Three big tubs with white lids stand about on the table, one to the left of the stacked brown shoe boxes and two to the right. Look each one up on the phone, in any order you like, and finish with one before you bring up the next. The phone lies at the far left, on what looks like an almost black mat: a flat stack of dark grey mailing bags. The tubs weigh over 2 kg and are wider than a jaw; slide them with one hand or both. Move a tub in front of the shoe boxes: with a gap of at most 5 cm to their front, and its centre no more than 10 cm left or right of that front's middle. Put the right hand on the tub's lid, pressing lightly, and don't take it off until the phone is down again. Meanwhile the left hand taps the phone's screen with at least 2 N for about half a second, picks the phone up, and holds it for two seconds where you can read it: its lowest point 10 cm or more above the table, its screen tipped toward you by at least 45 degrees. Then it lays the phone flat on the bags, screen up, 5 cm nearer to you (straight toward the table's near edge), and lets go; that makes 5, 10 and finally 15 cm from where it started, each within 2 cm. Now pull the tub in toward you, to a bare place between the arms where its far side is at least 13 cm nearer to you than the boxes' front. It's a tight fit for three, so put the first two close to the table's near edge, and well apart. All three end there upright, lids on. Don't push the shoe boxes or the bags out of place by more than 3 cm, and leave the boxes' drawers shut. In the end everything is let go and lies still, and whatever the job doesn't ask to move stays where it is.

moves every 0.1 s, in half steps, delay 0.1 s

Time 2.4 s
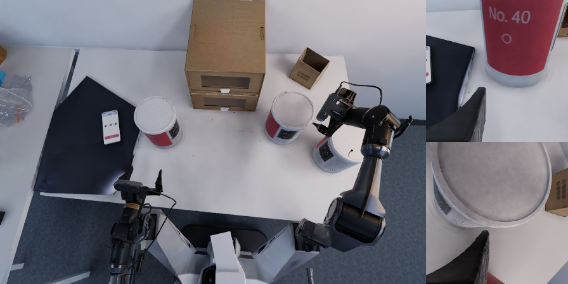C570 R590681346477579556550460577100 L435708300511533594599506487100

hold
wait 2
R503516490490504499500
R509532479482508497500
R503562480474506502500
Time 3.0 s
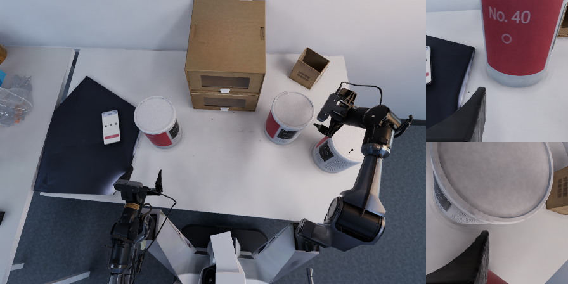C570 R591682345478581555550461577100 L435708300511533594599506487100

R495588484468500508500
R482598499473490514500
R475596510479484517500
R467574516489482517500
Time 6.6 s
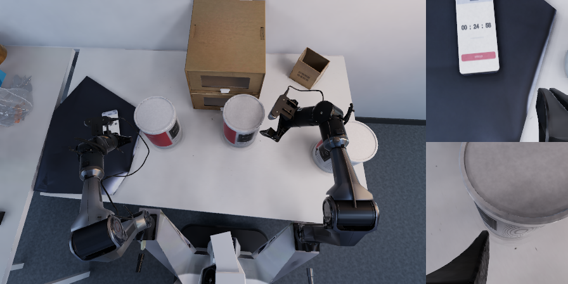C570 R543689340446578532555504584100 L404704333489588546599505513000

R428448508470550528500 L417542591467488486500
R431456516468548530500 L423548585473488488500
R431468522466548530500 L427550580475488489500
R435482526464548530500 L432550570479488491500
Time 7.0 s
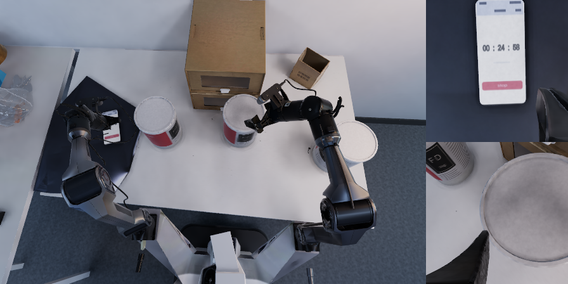C570 R531681342443575534573527563100 L390712349494596528598501518000

R440488528464546530500 L436548562484488493500
R448500527468542528500 L458530535490492495500
R453510525473536526500 L479514513494496498500
R467524518483526519500 L494500502
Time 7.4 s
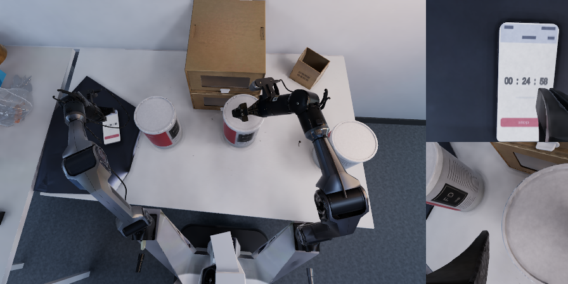C570 R522681345441574532580548536100 L381720359496598520597499523000

R475534514493516512500 L498496500
R484538507496510508500
R490542503498506504500
R492528500
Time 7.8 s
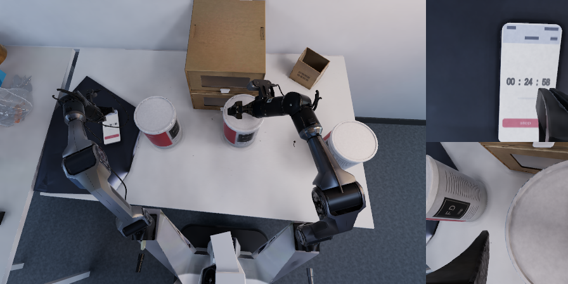C570 R519685347440573533580554526100 L381720359496598519597499523000

R494524496
R496524494
R496524494
R496524492
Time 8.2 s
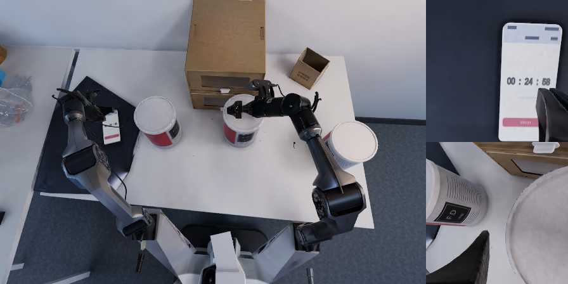C570 R519686348439571536579555527100 L381719359496598519597499524000

R498522494
R498522494
R498522494
R498522494 L500512498498500498500
R498522494 L500524496494500498500
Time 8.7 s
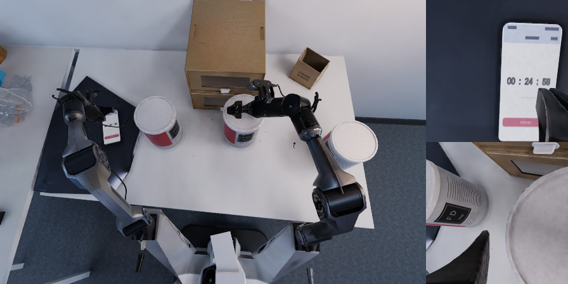C570 R519686348439571536579555527100 L381720359496598519597499524000

R498522494 L502546492488500497500
R498522494 L501562488484502495500
R498522494 L501560490488502497500
R498522494 L502552494494502498500
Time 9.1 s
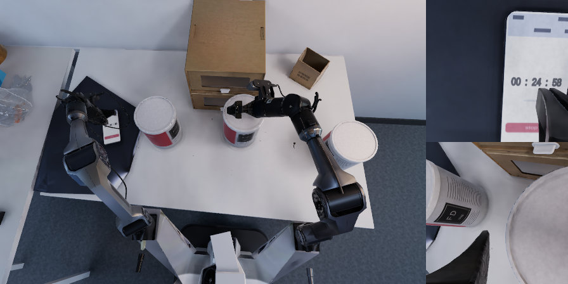C570 R519686348439571536579555527100 L381727357498599513597499524000

R498522494 L502544498
R498520494 L500546500
R498522494 L500548502
R498522494 L502548502
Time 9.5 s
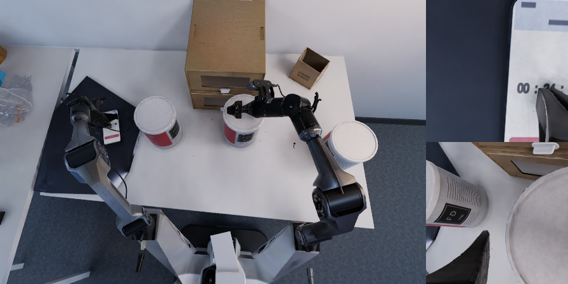C570 R519686348439571536579555527099 L381734357499599511597499524000

R498520494 L502540500
R498520494 L506538494
R500520494 L507538490
R498520494 L509538487494502496500
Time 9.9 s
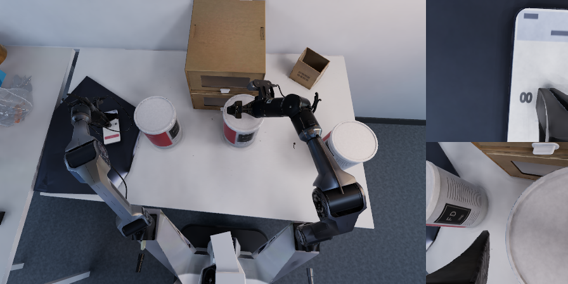C570 R519686348439571536579555527099 L380734358497599514597500524000

R498522494 L509518487494502496500
R498522494 L509496487494502496500
R498520494 L509478487494502496500
R500520494 L507458490494502498500
R500522494 L504460496498502500540
R498520494 L502466500502502500540
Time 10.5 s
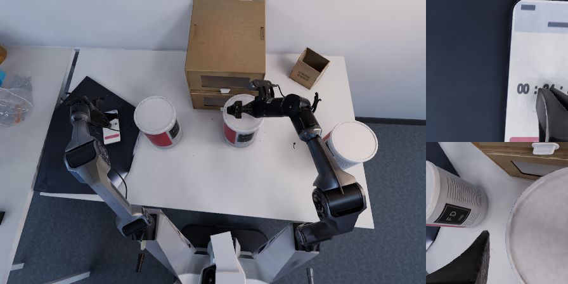C570 R519686348439571536579555527099 L381732357499599510597499524006

R498520494 L502480502502500500540
R500522494 L502488502502500502540
R500522494494500500500 L502494502502500502540
R498520494 L502498502502500502539
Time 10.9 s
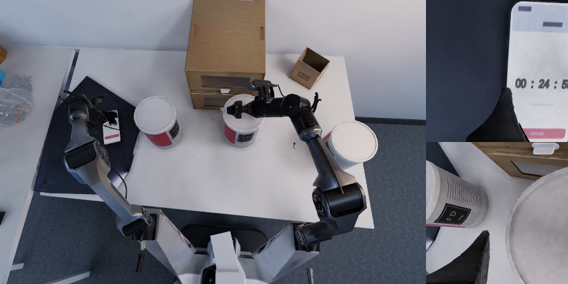C570 R519686348439571536579555527099 L380730357499599510597499524069

R498520492494498498500 L502510502502502500522
R498522492494498498500 L504522500502502500508
R498522492494500498500 L502532500
R500520494494500498500 L502538500
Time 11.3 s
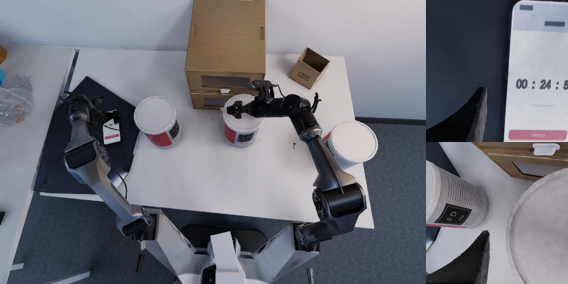C570 R519686348439570537579555527099 L380731356498599510597499524099

R500520494492500498500 L502540502
R500520494492500498500 L502538502
R500520494492500498500 L502528502
R500520494494500498500 L504518502
